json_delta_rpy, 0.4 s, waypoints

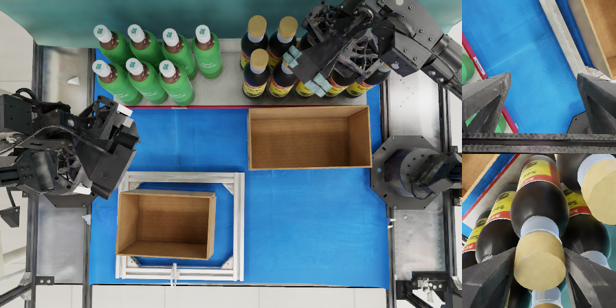R 230 -181 281, 0 0 -100, 72 69 0, 34. L 32 204 336, -15 -31 -94, -90 45 0, 53. Camera 3 2 870, 6 2 -100, 0 -100 -2

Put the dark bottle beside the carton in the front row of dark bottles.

{"right": {"position": {"x": -0.3, "y": 0.9, "z": -14.0}, "rotation": {"roll": 0.0, "pitch": -0.4, "yaw": 0.0}, "grip": 0.00}, "left": {"position": {"x": 0.0, "y": 0.2, "z": 0.0}, "grip": 0.89}}
